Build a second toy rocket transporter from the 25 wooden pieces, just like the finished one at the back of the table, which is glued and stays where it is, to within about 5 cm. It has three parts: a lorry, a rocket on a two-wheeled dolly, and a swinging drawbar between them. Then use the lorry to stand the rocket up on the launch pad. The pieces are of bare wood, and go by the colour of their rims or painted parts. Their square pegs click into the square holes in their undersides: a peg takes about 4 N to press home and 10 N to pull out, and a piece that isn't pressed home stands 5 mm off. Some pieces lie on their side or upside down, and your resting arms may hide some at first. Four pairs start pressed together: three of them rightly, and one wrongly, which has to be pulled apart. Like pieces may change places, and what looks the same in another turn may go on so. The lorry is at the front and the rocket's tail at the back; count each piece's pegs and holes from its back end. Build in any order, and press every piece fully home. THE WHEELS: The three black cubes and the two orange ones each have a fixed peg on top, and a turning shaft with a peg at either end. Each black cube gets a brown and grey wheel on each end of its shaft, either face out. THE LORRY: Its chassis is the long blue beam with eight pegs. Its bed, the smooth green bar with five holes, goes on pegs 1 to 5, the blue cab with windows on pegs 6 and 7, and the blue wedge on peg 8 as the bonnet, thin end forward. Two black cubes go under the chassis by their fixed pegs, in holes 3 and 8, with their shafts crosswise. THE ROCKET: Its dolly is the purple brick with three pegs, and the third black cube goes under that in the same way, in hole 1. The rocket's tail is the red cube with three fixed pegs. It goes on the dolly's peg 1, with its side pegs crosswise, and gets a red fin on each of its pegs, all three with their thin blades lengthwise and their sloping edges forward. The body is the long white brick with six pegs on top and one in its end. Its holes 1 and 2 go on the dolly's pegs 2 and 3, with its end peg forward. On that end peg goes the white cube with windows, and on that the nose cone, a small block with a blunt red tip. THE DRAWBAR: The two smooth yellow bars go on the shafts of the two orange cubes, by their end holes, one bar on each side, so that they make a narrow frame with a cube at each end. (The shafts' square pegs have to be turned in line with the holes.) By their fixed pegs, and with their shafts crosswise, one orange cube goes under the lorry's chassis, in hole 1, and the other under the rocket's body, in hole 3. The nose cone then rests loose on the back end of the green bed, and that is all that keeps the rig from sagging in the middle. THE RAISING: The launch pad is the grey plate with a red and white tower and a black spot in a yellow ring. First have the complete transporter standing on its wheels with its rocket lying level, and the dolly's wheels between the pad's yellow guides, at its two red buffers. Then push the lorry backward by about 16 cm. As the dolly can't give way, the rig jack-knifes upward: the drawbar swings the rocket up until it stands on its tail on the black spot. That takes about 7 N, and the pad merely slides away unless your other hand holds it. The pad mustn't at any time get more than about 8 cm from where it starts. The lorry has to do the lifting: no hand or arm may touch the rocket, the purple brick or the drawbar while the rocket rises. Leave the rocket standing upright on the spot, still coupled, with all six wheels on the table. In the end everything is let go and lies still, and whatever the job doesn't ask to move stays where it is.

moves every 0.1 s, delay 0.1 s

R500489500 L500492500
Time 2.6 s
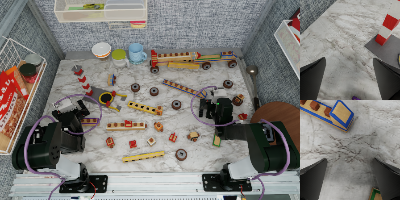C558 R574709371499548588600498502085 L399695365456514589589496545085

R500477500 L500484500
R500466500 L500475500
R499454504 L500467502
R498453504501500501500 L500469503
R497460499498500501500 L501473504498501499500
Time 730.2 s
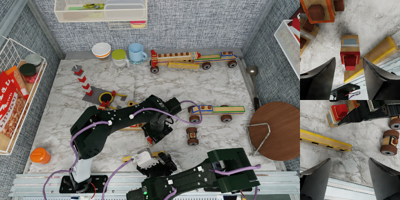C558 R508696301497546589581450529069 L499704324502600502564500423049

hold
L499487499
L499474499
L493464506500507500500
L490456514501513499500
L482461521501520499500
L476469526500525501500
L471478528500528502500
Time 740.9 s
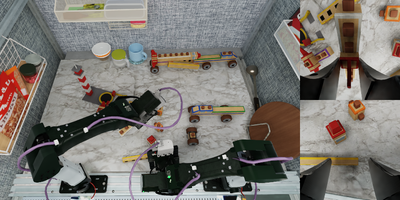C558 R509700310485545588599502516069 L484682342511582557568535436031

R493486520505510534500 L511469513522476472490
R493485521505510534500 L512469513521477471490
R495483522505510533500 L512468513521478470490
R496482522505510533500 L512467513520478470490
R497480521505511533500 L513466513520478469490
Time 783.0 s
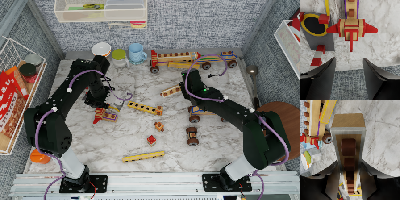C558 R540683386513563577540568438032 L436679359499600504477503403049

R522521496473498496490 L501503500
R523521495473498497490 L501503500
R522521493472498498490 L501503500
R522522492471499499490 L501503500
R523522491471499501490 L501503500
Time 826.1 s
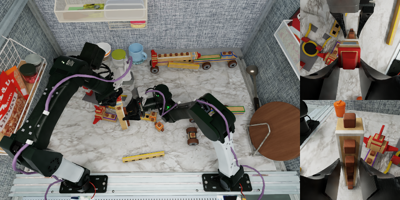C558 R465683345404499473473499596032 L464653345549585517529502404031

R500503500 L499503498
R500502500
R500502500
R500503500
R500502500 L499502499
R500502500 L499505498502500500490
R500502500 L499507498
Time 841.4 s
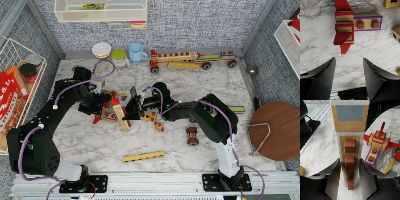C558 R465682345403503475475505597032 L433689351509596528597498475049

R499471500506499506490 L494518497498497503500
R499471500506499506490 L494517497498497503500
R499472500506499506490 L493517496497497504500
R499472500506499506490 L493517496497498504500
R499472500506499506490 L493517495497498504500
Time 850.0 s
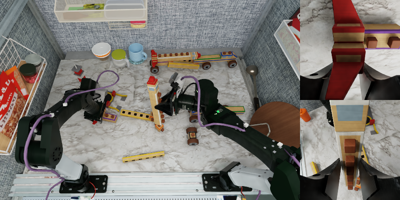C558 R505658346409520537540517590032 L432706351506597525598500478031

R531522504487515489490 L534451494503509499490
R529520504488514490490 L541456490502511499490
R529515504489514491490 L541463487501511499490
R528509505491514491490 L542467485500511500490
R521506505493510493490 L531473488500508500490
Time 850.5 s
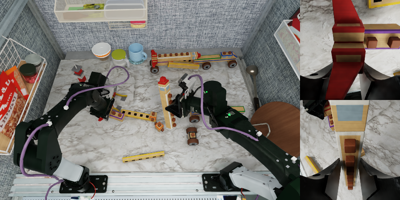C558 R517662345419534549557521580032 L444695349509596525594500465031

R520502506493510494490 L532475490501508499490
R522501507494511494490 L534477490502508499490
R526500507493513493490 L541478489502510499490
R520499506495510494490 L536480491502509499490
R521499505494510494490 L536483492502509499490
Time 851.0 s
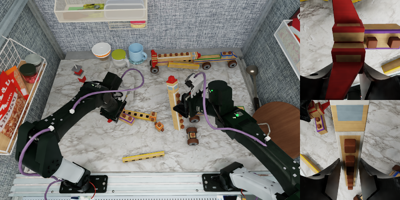C558 R525662346429542556568521570032 L458690344512597523588501453031

R523501505493511493490 L537487491501509499490
R528501505492513492490 L543489489500510500490
R522500505494511494490 L537490491500509499490
R524501504494511493490 L537490492501509499490
R526502504493512492490 L537490492501509499490
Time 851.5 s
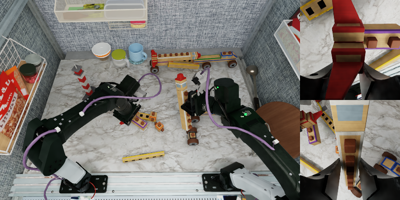C558 R533661346439549562577519560032 L472688340515597521581500441031

R532502505492514491490 L544489491501511499490
R525501505494511493490 L538489492501509499490
R526502504493511493490 L537492491501509499490
R526504502492511492490 L537494491501509499490
R531503503492512491490 L544495490501511499490
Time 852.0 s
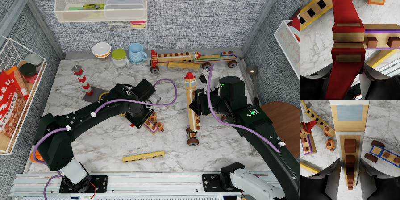C558 R543661347452557567586517548032 L485688337517597519573501432031

R524502504493510493490 L538494491501510499490
R524505504493509492490 L538497491501510499490
R524507503492509492490 L538500492501509498490
R528508504491510491490 L545503491502511498490
R522507505493508492490 L537501492502509498490
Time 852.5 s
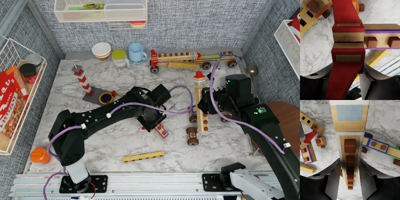C558 R551660346464563569592513536032 L498691333518597516564501423031

R524509504492508491490 L537503493502509497490
R524509504492508491490 L534502497503508496490
R526508504492509491490 L536502499503508495490
R520507505493507493490 L530500500503507495490
R518508504493506493490 L527501498502506495490
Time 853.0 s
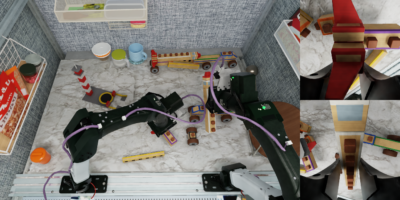C558 R560661346476569568596508525032 L507697329518597514557501418031

R518509504493506493490 L523501499502506495490
R519509504493506493490 L522501501503505495490
R518508504493506493490 L521502500502505496490
R514507504494504494490 L518499499502505496490
R509508504495502495490 L515499499502505496490
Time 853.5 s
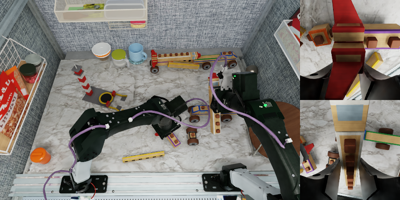C558 R565663346485573567598504518032 L511701329519597514555501417031

R507511504496501496490 L514499500502504496490
R506513504496501496490 L512501500502504497490
R506516504495501497490 L510504499501504497490
R506517504495501497490 L508506498501504498490
R506517504495501497490 L507505497500504499490
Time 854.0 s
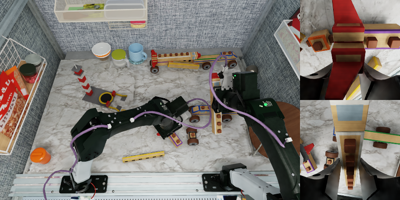C558 R566663346487574566599503516032 L514702330522596515555501416031

R504515505496500497490 L506503496500504499490
R504513505496500497490 L506501497500504499490
R504513505497500497490 L506499497501504499490
R504513505497500497490 L506499497501504499490
R504513505496500497490 L506499497501504499490
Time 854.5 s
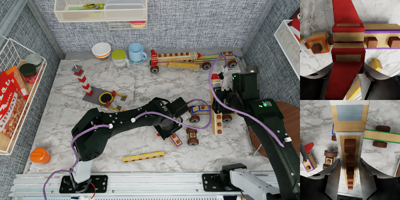C558 R567664346487574566599503516032 L514703330521596515555501416031

R503511505497500498490 L506499496500504499490
R503510505497501498490 L505499496500504499490
R503510505497501498490 L505499496500504499490
R503510505497501498490 L505499496500504499490
R503510505497501498490 L505499496500504499490
R503510505497500498490 L505499496500504499490
R503510505497500498490 L505499497501504499490
R502509504497500498490 L504499498
R502507503 L503499499
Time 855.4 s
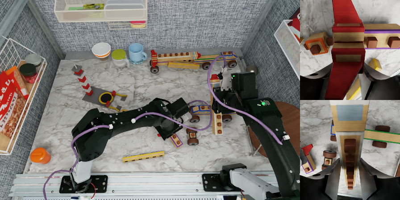C558 R567665347488575565599502516032 L515703329522596515553501415031

R502506502
R501506502
R501506502
R501506502
R501506502
R501506502
R501506502
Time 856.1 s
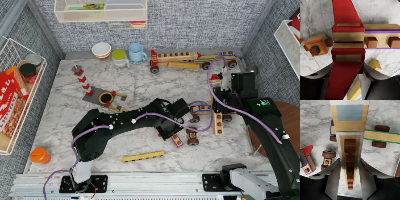C558 R567666347489575565599501516032 L515703329523596515552502414031

R501504501
hold
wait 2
L501504499
L501506499
L501508498499500500490
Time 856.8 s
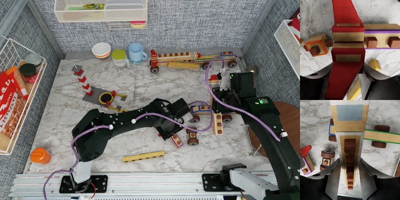C558 R567667348489576564599501516032 L515703329523596516552502414031

L501510498
L501511498
L501511498
L500511498
L500511499
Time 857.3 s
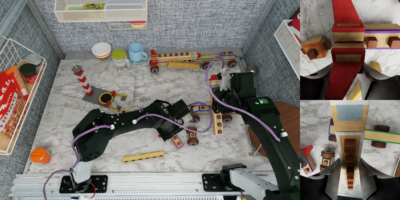C558 R567667348489576564599501516032 L515705329523596515551501414031

L500509499
L500507499
L500506499
L500504499
L499504499
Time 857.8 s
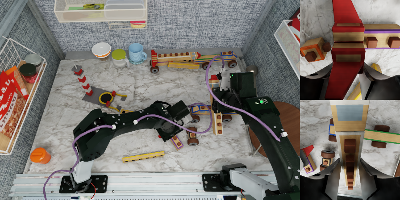C558 R567667348489576564599501516032 L516707329524596515551501414031

L499504499
L499505499
L499505498
L499504498
L499504498
L499504498
L499504499
L499504499
L499504499499499500519
L499504499499499500519
L499503499499499500518
L499502499
L498503499
L498502499
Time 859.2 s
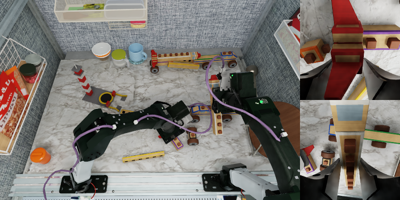C558 R567667348489576564599501516032 L516707329524596515551501414048

L497502499
R500498504501507504490 L496492498
R500497507503514507490 L496481498
R500495511504521510490 L495472497
R500494514505525513490 L495464497
R499493516505526514490 L497460498
R499493518506527515490 L497458498
R498494518505527516490 L496470498
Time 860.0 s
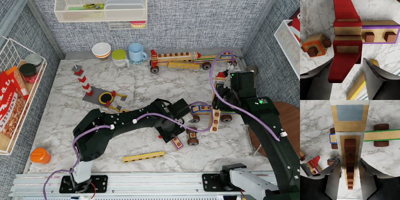C558 R569666351497573568599511493032 L515703329522596514551501414048

R497494518506527517490 L497483498
R496494519506526517490 L496489498
R495494519506526517490 L496491498
R495496520506526517490 L496491498
R495496520505526518490 L496491498
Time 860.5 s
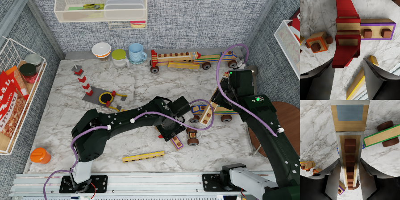C558 R569665356505570571590528465032 L516700329523596514551501414048

R495496521506526518490 L496491498
R495496522505526519490 L496491498
R494496524505525519490 L496491498
R493496525505525519490 L496492498
R491496526504525519490 L496495498
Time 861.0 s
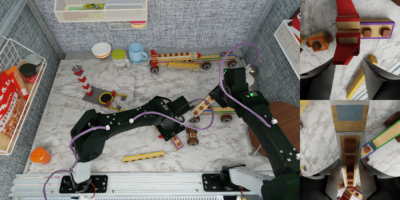C558 R568668362512572569569543442032 L515698329524596515551501414048

R490495528504525520490 L497500499
R488495530503525520490 L498503499
R488497531501524520490 L498504499
R486502531498523519490 L498504499
R484508529494522519490 L498503499
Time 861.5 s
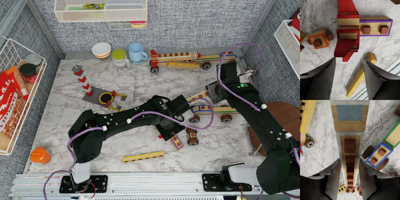C558 R566673370515577562540553425032 L515697328525596515551501414048

R481515525489520518490 L498504499
R477521520485517518490 L498504499
R474526514481514517490 L498503500
R472529509478512516490 L498503500
R471530503475509514490 L498504500
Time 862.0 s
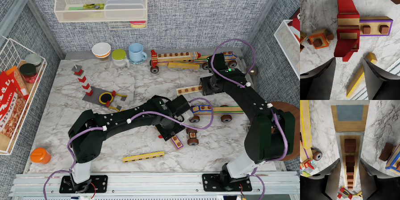C558 R561683382513587547513545412032 L515697328524596515551501414048

R471530499473507512490 L499503500
R472527492474505509490 L499503500
R474524487474503508490 L499503500
R477520482476502506490 L499503500
R479516481477501505490 L499503500
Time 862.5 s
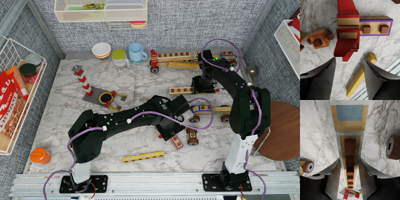C558 R553696386505597522503522402032 L515697328524596515551501414048

R483514480480501504490 L499503500
R485512480483500503490 L499503500
R487510480485500502490 L499503500
R489505482488500502490 L499503500
R490504484490500501490 L499503500
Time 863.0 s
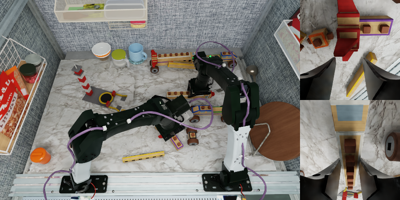C558 R550703385502600507502507400032 L515697328524596515551501414048

R491503485492500501490 L500503500
R492504486493500501490 L499503500
R492506486493500501490 L499503500
R492508486493500501490 L499503500
R493508485492500501490 L499503500
R493507484492500501490 L499503500
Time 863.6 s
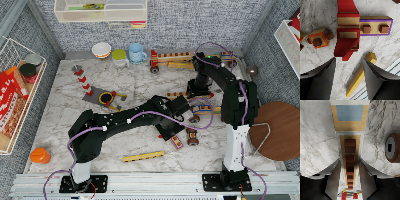C558 R549704385502600506502506400032 L515697328524596515551500414048

R493506483492500500490 L499503500
R493504484493500500490 L500503500
R493504484493500500490 L500503500
R494504484493501500490 L500502500
R494504483493501500490 L500502500
R494504483492501500490 L500503500
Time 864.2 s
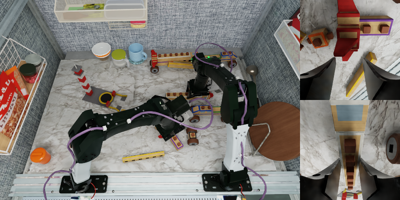C558 R549705385501600506502506400032 L515697328524596515552500414048

R494504483492500500490 L500503500
R494503484493500500490 L500503500
R494503484493500500490 L500503500
R494503484493500500490 L500502500
R494503484493500500490 L500502500
R493506484493500500490 L500502500
R493509485494500500490 L500502500
R495510486494500500490 L500502500
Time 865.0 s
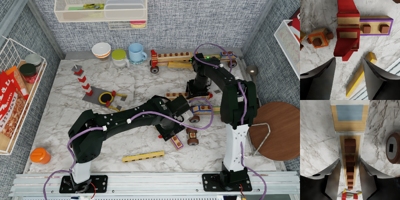C558 R548706385501600505502505400032 L515697328524596515552500414048

R498511489495501500490 L500502500
R499511492496501500490 L500502500
R499509494497501500490 L500502500
R499509495 L500502500
R498509495 L500502500
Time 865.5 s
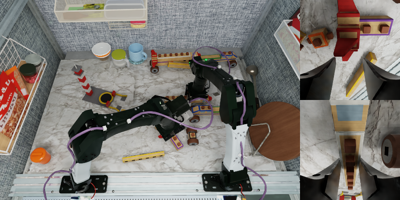C558 R548709382502600502502502400032 L515697328524596515552500414048

R498507495 L500502500
R499506495
R499504495
R498503495
R499503495
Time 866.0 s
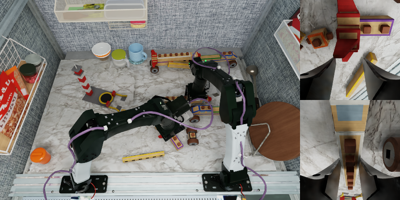C558 R548710383502600502502502400032 L515697328523596515552500414048

R499503494497500500490
R499503494497500500490
R499503494497500500490
R499503494497500500490
R499503494497500500490
R499503495
R499502496
R499502496
R499502496
R499502496
R499502496
R499502496
R499502496
R499502496
R499502496
R499502496
R499502497
R500502496498500500518
R500502497498500500518
R500502497498500500517
hold
R503497503
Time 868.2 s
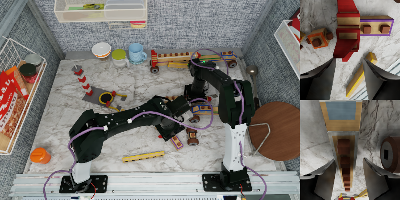C558 R546712381501600499502499400049 L515697328523596515552500414048

R504496504
R504496504
R504481504 L487493503501497498500
R504466505503500500500 L475487506502493497500
R503462505503495500505 L464480508504490495500
R501462507504490501505 L462466514507487491500
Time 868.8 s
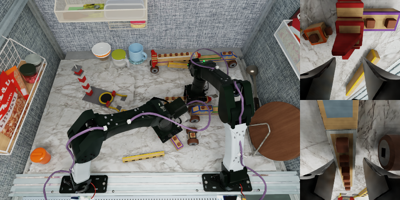C558 R546710380501600497502497400049 L510700327520597513553500415048

R501466506505485501500 L464459518509486488500
R501474504504487501500 L478467516508490489500
R500479504504485502500 L477473515508490492500
R499483505505483502500 L474477515507490493500
R498484507505480502500 L464477515507488494500
